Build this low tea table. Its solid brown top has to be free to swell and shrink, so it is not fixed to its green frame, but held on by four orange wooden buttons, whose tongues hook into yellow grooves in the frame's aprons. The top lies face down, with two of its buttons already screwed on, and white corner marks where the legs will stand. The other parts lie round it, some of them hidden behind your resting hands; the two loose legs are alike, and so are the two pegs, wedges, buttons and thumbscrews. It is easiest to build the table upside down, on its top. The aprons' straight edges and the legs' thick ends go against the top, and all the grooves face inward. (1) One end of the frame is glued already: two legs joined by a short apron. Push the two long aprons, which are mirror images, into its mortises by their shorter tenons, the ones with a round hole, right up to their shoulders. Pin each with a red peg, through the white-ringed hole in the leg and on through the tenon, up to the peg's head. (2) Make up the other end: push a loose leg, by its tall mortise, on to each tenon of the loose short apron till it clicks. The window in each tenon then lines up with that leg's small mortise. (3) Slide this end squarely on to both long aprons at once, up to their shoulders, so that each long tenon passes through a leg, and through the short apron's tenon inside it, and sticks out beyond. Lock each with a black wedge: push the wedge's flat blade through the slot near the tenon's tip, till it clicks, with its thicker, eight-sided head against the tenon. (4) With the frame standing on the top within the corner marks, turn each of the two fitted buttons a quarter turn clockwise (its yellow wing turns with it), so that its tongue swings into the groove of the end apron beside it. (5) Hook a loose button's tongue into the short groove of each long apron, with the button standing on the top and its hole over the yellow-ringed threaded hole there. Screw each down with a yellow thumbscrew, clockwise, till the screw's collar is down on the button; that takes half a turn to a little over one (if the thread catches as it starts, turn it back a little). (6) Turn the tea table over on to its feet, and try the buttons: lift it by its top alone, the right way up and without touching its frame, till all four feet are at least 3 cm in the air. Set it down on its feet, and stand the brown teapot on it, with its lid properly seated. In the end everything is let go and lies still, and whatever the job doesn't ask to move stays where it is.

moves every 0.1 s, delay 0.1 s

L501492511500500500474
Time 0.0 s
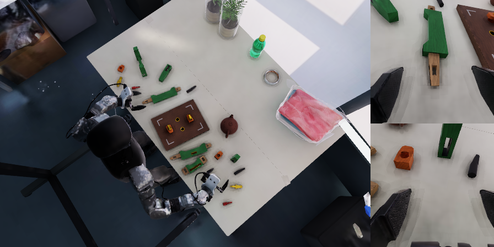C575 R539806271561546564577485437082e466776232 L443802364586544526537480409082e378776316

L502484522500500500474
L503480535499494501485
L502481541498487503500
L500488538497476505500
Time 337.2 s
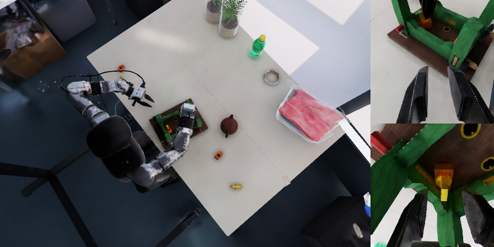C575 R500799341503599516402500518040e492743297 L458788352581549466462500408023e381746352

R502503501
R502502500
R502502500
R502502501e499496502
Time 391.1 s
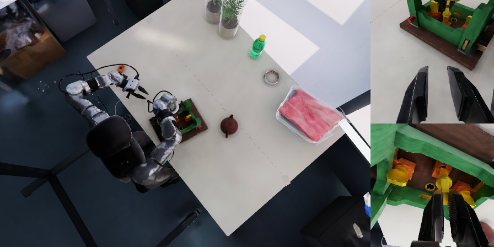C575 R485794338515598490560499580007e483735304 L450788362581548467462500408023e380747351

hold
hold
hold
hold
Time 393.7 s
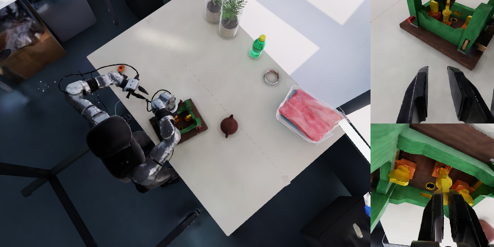C575 R484793339516598490560499580007e482735304 L450788362581548467462500408023e380747351

R502504498
R502505498
R502505498
R503505498
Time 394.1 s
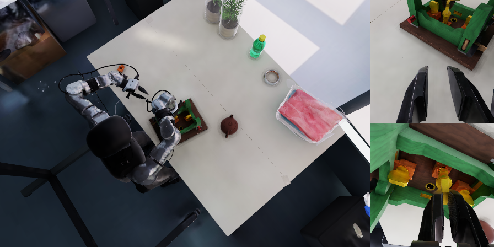C575 R485794339516598490560498580007e482735304 L450788362581548467462500408023e380747351

R503505498
R502505498
R502506499
R501507500
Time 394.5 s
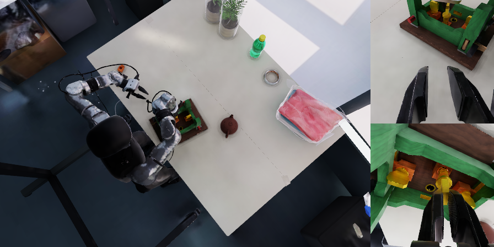C575 R485795338515598490560499580007e482736304 L450788362581549467462500408023e380747351

R501507500
R502506500
R502504500
R502503499
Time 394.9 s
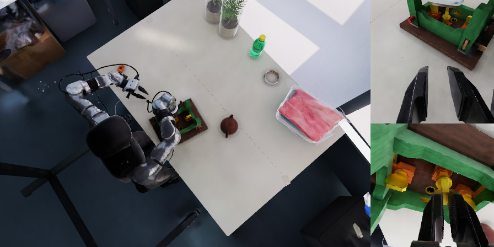C575 R485796339515598490560499580007e482737305 L450788362581549467462500408023e380747351

R502503499
R502503499
R502503499
R502503499
R502503499
R500500500
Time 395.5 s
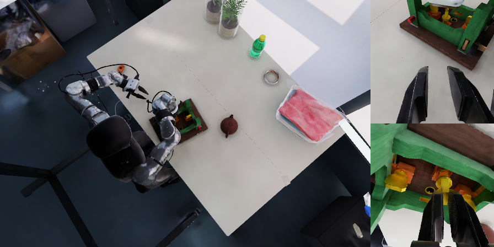C575 R485796339516598490560499580007e482737305 L450788362581549467462500408023e380747351

hold
hold
hold
hold
hold
R500499500
R501499500
R502499499
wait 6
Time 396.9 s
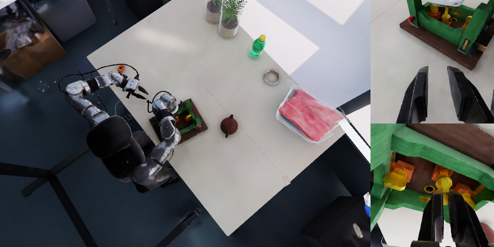C575 R485796338516598490560499580007e482737305 L450788362581549467462500408023e380747351

hold
R499500500500500501514
R499500500500500501508
hold
hold
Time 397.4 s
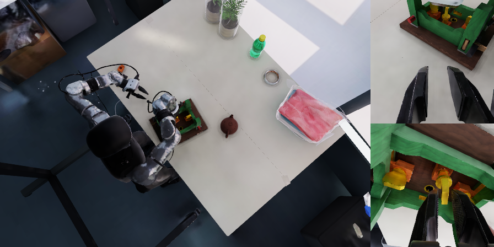C575 R485796338516598490560498580016e482737304 L450788362581549467462500408023e380747351

hold
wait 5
R500501500500501500485
R500501500500501500485
R500501500500500500494
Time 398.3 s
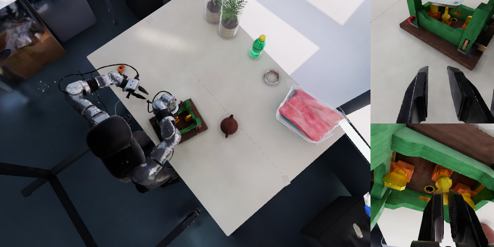C575 R485796339516598490560499580007e482737304 L450788362581549467462500408023e380747351

R500501500500500500494
R500501500500500500494
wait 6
R499501500
R498501501
R498501501
hold
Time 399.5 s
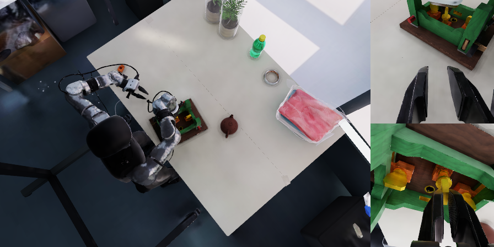C575 R485796339515598490561499580007e482737305 L450788362581549467462500408023e380747351

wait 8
R499500500
R499499500
R498499501
R498499501
R498499501
R498499501
R498499501
R498499501
R498499501
hold
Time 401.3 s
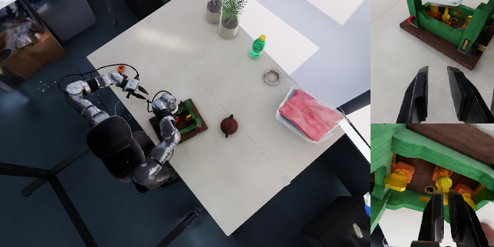C575 R485796339516598490561499580007e482737305 L450788362581549467462500408023e380747351

hold
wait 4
R501500500500508500494
R501502499500516500494
R502503499500523500494
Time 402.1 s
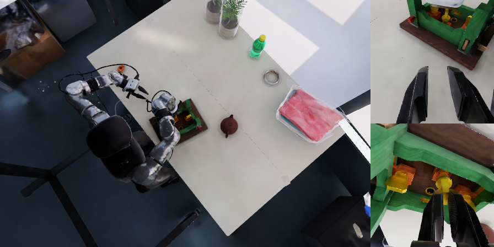C575 R484796339515598490563499578007e481737305 L450788362581549467462500408023e380747351

R502504498500525500494
R503506498500525500494
R503506498500524500494
R504505497500524500494
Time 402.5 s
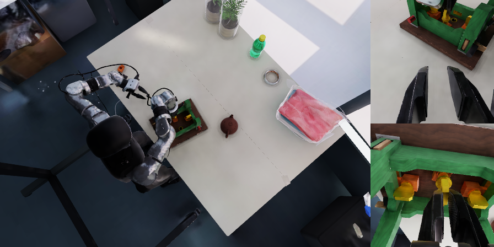C575 R483796339511598486582499557007e476739308 L450788362581549467462500408023e380747351

R504503497500524500494
R504503498500508499494
R505504498500493499494
R504506498499481499494
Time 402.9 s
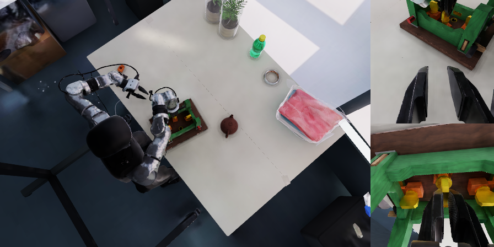C575 R484797339508599485591499542007e472742309 L450788362581549467462500408023e380747351

R501507498499478499494
R501507498499477499494
R501507498499476499494
R500506498498476499494
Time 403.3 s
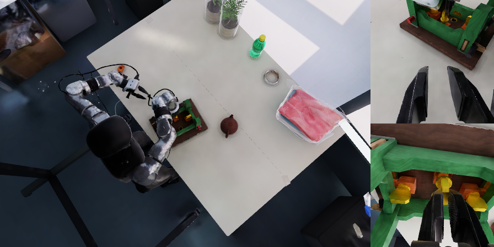C575 R484797340512599489578498563007e478740307 L450788362581549467462500408023e380747351

R500506497498476499494
R500506496498476499494
R501506496498476499494
R501506496498476499494
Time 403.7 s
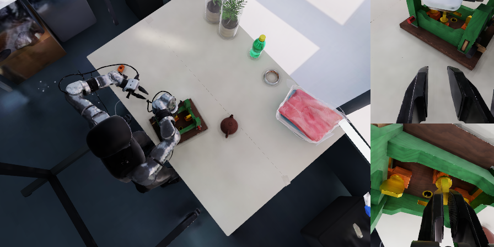C575 R484797340516599493557497582007e482738305 L450788362581549467462500408023e380747351

R501505497498477499494
R501505496498485499494
R501505496498493500494
R501506496
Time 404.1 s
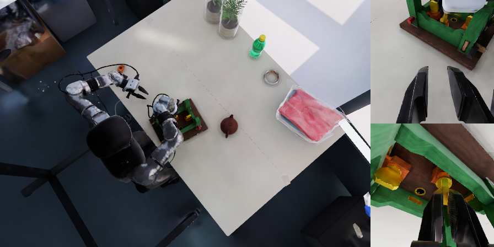C575 R484798340518598497536496593007e485736303 L450788362581549467462500408023e380747351

R501507496
R500500500500500500494
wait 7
R501500500500500500514
R500500500500500500508
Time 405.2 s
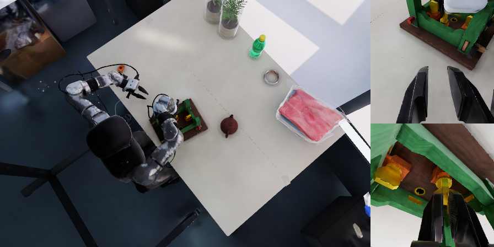C575 R484798340518598497535497594008e485736303 L450788362581549467462500408023e380747351

hold
hold
hold
hold
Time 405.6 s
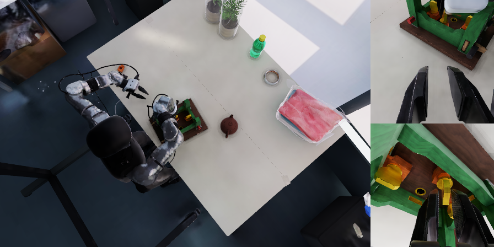C575 R484798340517598497535497594015e485736303 L450788362581549467462500408023e380747351

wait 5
R500501500500500500485
R500501500500500500485
R500501500500500500494
R500501500500500500494
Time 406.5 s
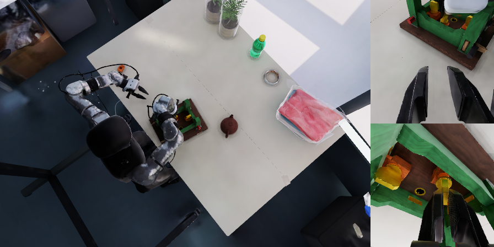C575 R484798340518598497535497594007e485736303 L450788362581549467462500408023e380747351

R500501500500500500494
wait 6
R501501497
R502501494
R502501494
R502501495
R502501495
R502501495
